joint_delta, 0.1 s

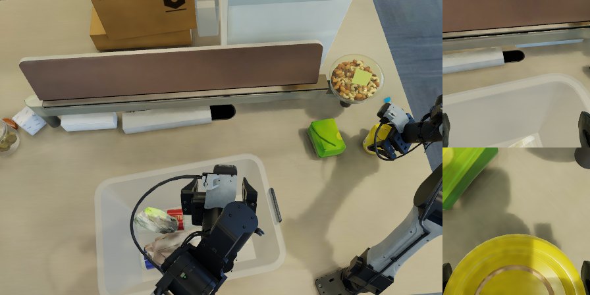R joints -50 120 93 -59 -33 -82, 336 -562 71, 45 31 -84, 56 -83 -1, 97. L joints -61 91 90 -35 -33 -22, 297 -35 304, 80 -33 -50, -38 -93 0, 98. Camera 112 30 951, 37 -14 -92, -35 -94 0

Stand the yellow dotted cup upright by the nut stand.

R496495514487506494501 L500500500500500500501
